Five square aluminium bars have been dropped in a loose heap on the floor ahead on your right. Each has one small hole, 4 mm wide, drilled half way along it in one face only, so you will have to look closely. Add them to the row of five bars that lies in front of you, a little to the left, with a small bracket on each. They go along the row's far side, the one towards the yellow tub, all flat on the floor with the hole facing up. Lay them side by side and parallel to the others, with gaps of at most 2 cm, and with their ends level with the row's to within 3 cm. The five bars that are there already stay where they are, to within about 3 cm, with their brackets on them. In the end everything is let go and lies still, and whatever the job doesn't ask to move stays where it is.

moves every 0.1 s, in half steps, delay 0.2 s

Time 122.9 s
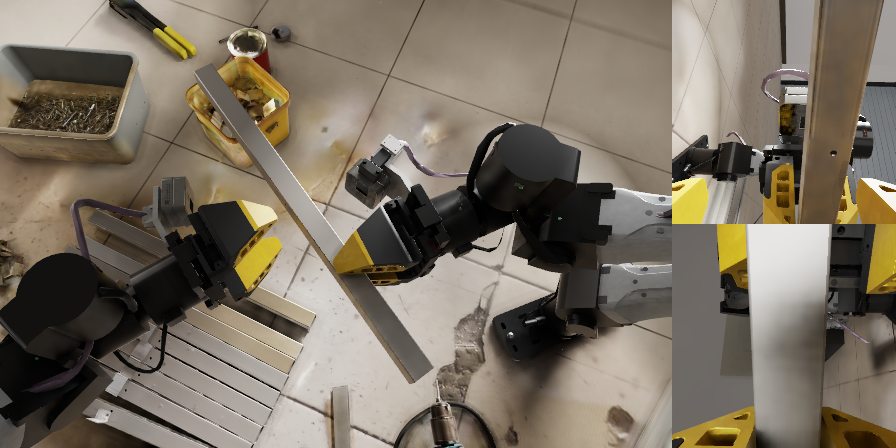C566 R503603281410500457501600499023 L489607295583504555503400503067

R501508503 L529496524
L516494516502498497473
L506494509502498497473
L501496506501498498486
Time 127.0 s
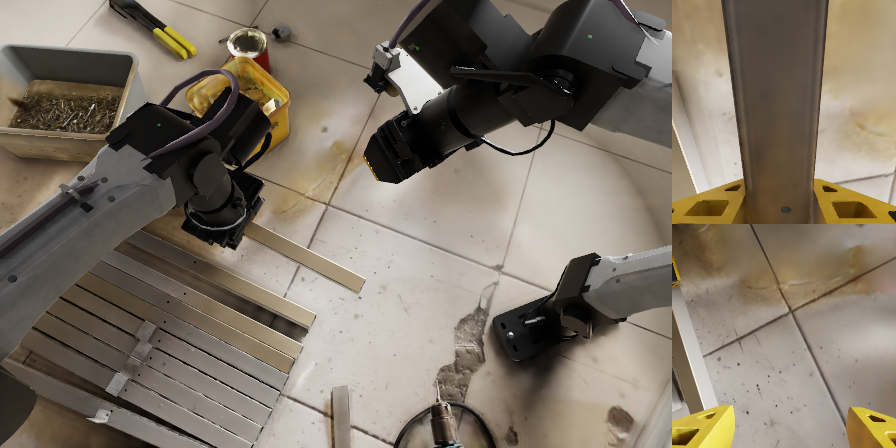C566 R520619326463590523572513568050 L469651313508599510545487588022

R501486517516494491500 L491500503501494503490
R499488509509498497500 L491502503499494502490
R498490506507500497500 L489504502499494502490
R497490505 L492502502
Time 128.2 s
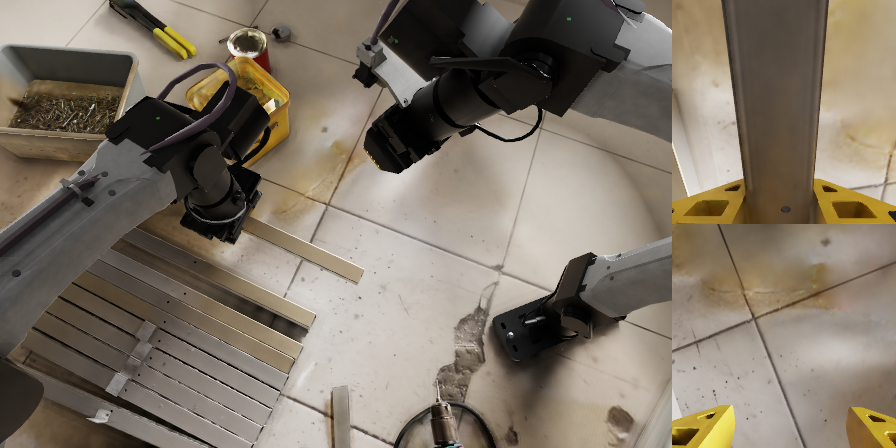C566 R520617330469590530570500572050 L468651314507599511542487590022

L476542479486502510490
L459570475479502513490
L446592473474504517490
L449592483479504513490
L458582491488506507490
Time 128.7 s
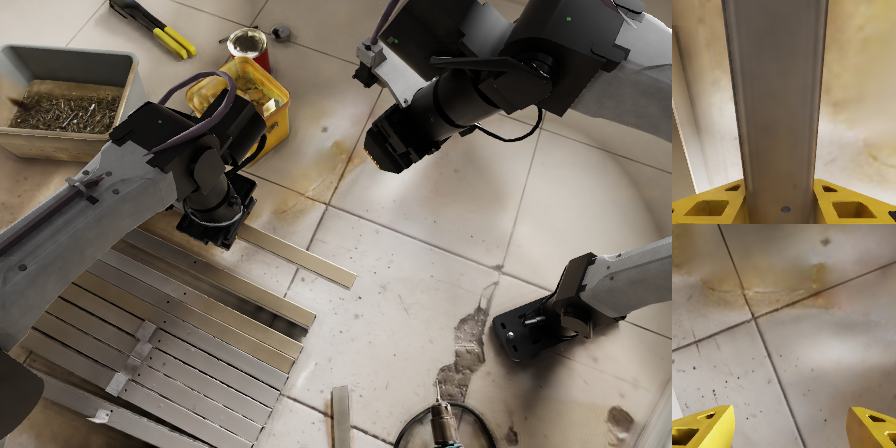C566 R520617330469590530570500572050 L464656312503600505541494591022

L473562497496506502490
L481546497496506502490
L486520486499506502490
L482506476502506501490
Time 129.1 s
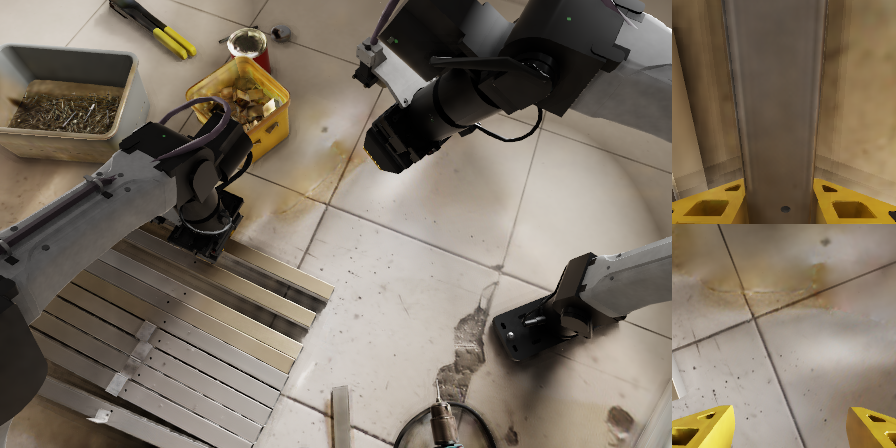C566 R520617330469590530570500572050 L457668312501600498541501591022

L483506474
L486508478498504503490
L490510486498504503514
L491510489497502505510
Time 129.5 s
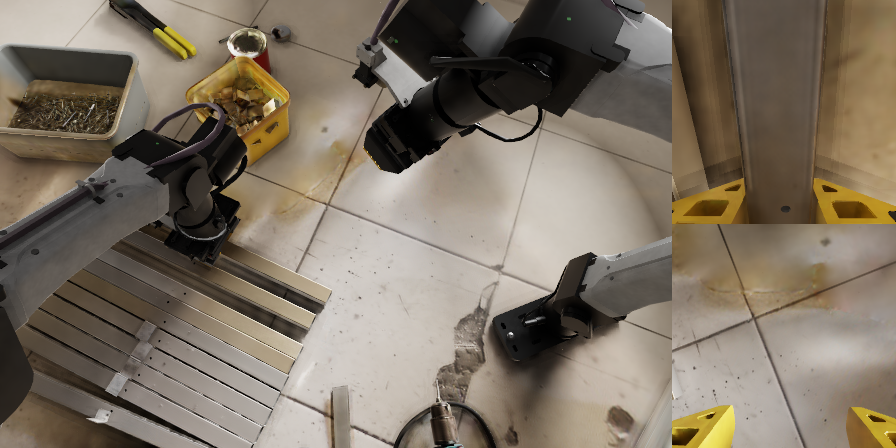C566 R520617330469590530570500572050 L456668310501600500542499591022

L491512489497502505508
L495510497
L498480496
L501452498501504498500
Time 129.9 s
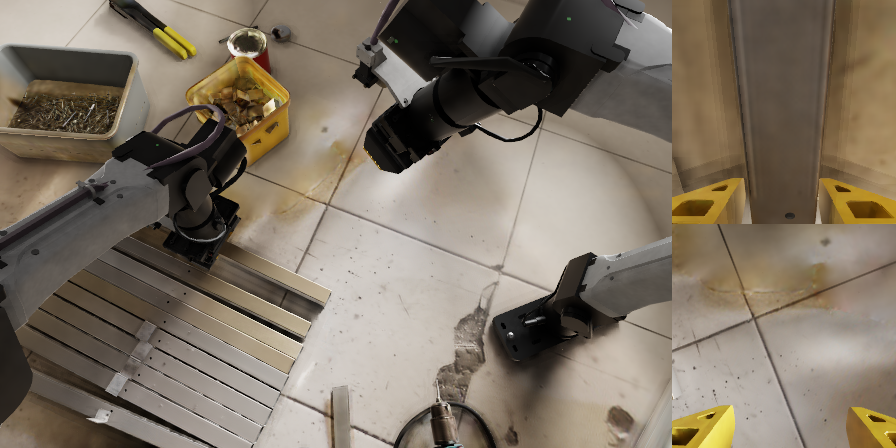C566 R520617330469590530570500572050 L456668310500600500542500591032

L507430512507504497500
L515414527511504495500
L533438566522504488488
L550474598530504484488
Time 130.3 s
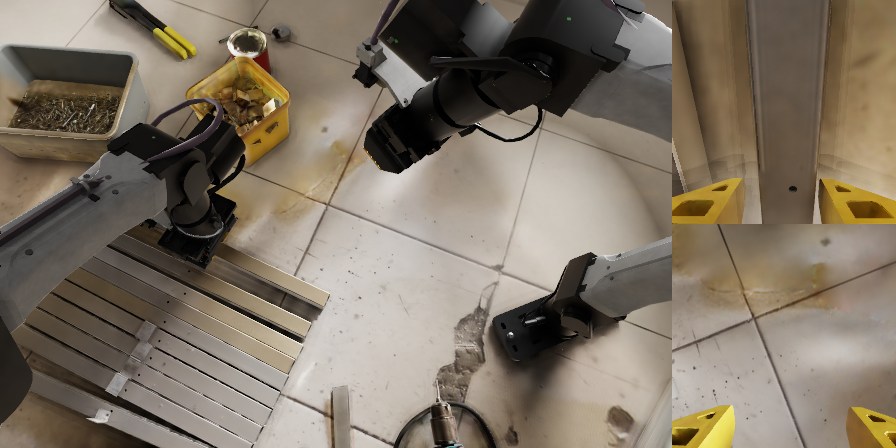C566 R520617330469590530570500572050 L455664309498600497542503591032

L534536568511504495482
L514580529488504507488
L502580504482504509492
L500560500484504509500
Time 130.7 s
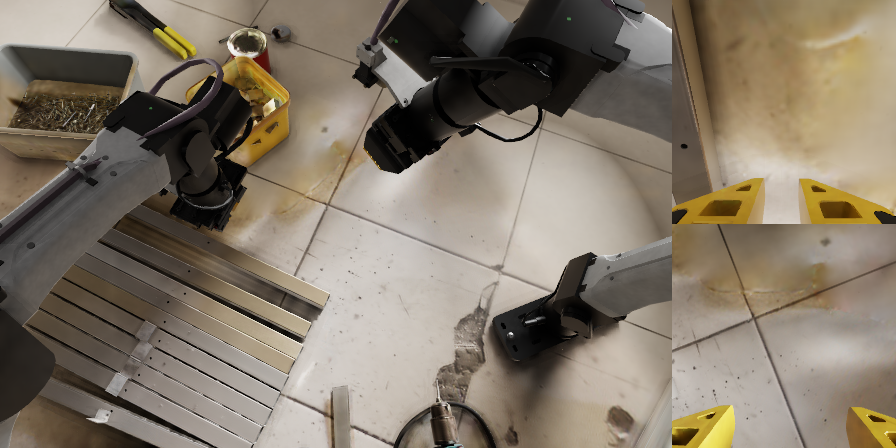C566 R520617330469590530570500572050 L461662321503600506542494591008

L499520494496504502500
L498500489
L487502469
L481502456497502501500
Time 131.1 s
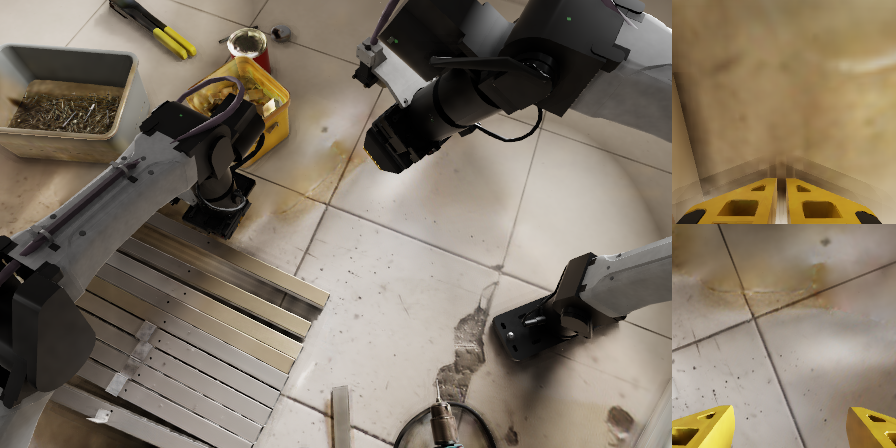C566 R520617330469590530570500572050 L461669320500600500542500591003

L477504448493502503500
L477504448
L480504455
L483504457
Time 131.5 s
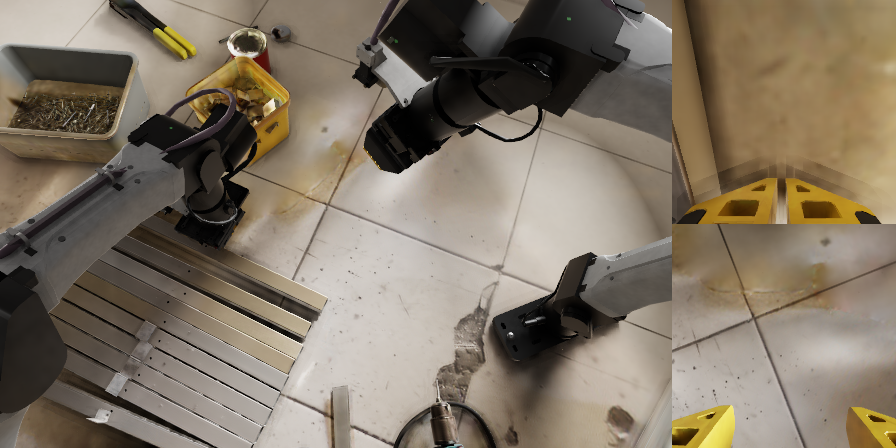C566 R520617330469590530570500572050 L458669315500600500542500591002

L488504468
L492502476
L495502482
L497502483
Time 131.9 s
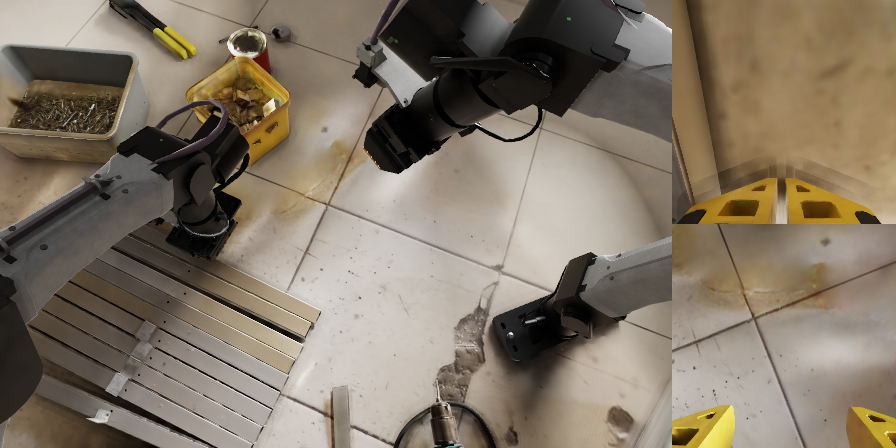C566 R520617330469590530570500572050 L456669312500600500542500591002

L497502486
L497502486
L499502487
L499502490
